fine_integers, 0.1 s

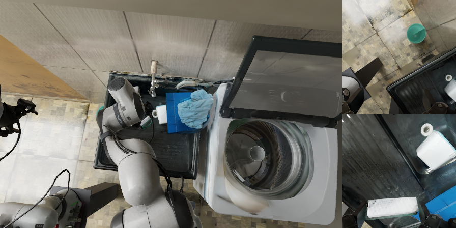R 464 -115 684, -20 -23 -95, 85 -53 -5, 77. L 370 303 946, 0 -1 -100, 85 -53 1, 88. Camera 282 -260 1749, 22 2 -98, 11 -99 0
46354,-11461,68444,26187,14685,-4434,7695,37015,30311,94591,27410,15230,1,8753

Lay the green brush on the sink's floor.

47097,-9408,64630,26529,15141,-4178,3751,37021,30319,94604,27418,15229,-18,8798
